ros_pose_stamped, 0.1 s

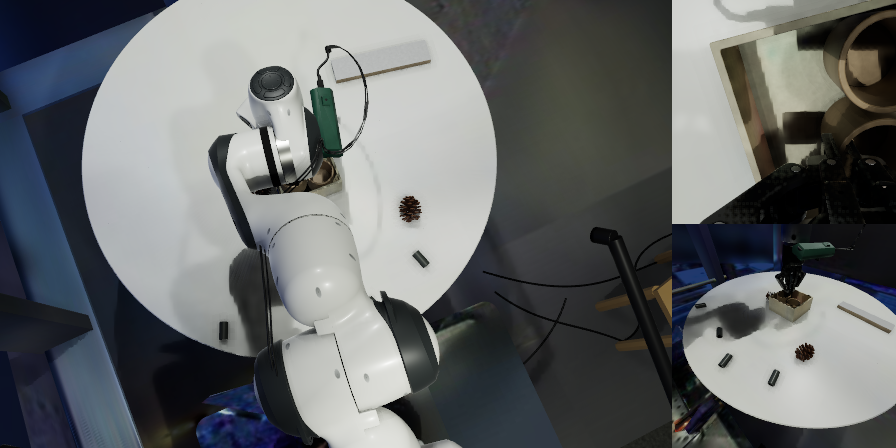R 638 -62 57, -2 0 -100, -97 25 2, 8. Camera 203 19 1212, 23 -10 -97, -38 -92 0
pose: {position: {x: 0.6379, y: -0.0624, z: 0.0572}, orientation: {x: 0.610, y: -0.792, z: -0.004, w: 0.008}}
gripper: {position: 0.0077}

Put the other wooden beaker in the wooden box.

pose: {position: {x: 0.6241, y: -0.0578, z: 0.0565}, orientation: {x: 0.609, y: -0.793, z: 0.001, w: 0.000}}
gripper: {position: 0.0000}
